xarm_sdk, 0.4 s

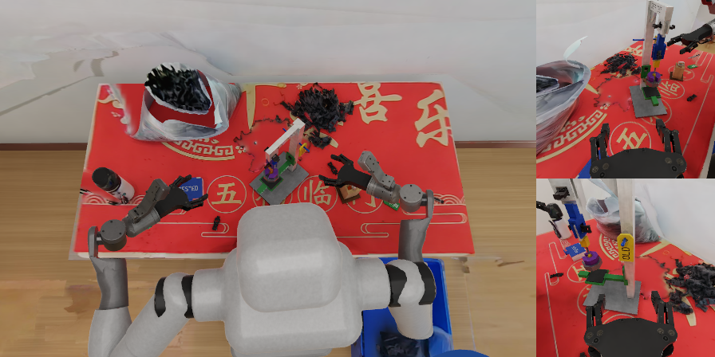R 358 -160 205, 54 78 -32, 82 -57 -1, 72. L 303 240 244, 57 -74 -35, -78 -62 4, 72. Camera 0 44 1200, 32 -1 -95, -5 -100 0
right.set_servo_cartesian([358.0, -160.2, 204.6, -177.6, -71.2, 53.0])
right.set_gripper_position(850)
left.set_servo_cartesian([302.5, 240.5, 244.3, 173.5, -69.3, -45.2])
left.set_gripper_position(850)

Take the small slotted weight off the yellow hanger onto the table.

right.set_servo_cartesian([319.2, -109.3, 204.0, -180.9, -75.5, 67.9])
left.set_servo_cartesian([315.3, 144.5, 228.2, 178.0, -74.4, -61.3])
